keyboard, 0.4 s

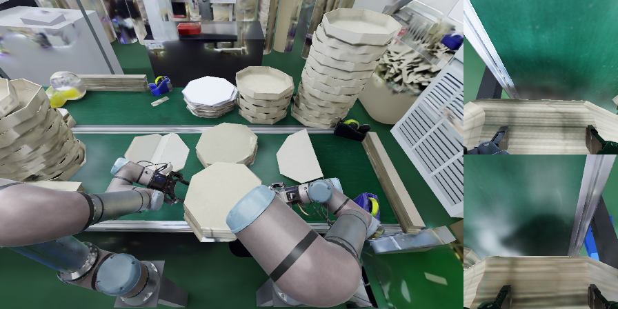R 152 837 416, -83 55 10, -11 0 -99, 88. L -201 838 455, 83 55 -9, 10 1 99, 88. Camera 970, 1 77 63, 100 -1 0

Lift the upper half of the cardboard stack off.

R> f19 L> a1 f19
